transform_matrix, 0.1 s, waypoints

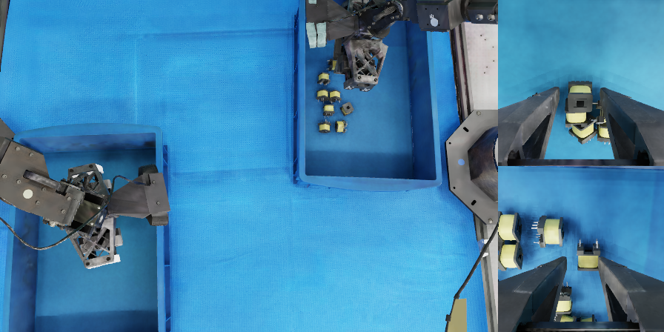R 192 -183 37, -1 26 -97, 100 0 -1, 23. L -95 214 32, -1 0 -100, -97 -24 0, 30. Camera -163 9 802, 21 -4 -98, 0 -100 4
right matrix: 0.000 1.000 -0.007 0.192 0.966 0.002 0.257 -0.183 0.257 -0.007 -0.966 0.037; gripper: 0.023
left matrix: 0.243 -0.970 -0.006 -0.095 -0.970 -0.243 0.003 0.214 -0.004 0.005 -1.000 0.032; gripper: 0.030

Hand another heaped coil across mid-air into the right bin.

right matrix: 0.003 1.000 0.006 0.196 0.962 -0.005 0.274 -0.179 0.274 0.005 -0.962 0.043
left matrix: 0.240 -0.971 -0.006 -0.094 -0.971 -0.240 0.004 0.215 -0.005 0.005 -1.000 0.032
